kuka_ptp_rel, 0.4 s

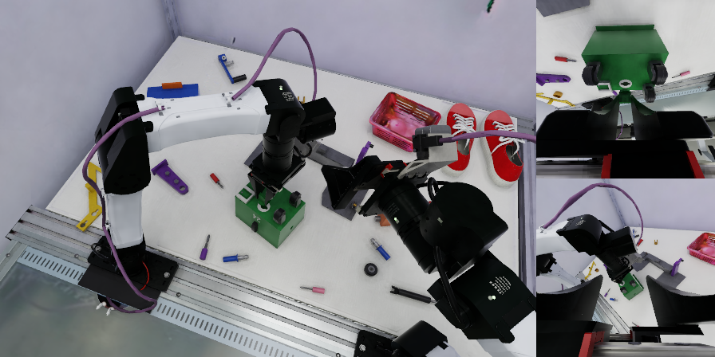R joints 50 39 47 -13 9 23, 192 -89 323, 74 67 -8, 59 -71 -38, 88. L joints -48 107 95 -78 0 -27, 199 60 131, 0 1 -100, -37 -93 -1, 21. Camera -153 -67 800, 50 17 -85, 33 -94 1

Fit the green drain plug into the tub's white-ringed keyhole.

L: PTP_REL {A1 -0.22, A2 0.06, A3 -1.22, A4 1.28, A5 -0.01, A6 -0.23}
L: GRIP(0.0)
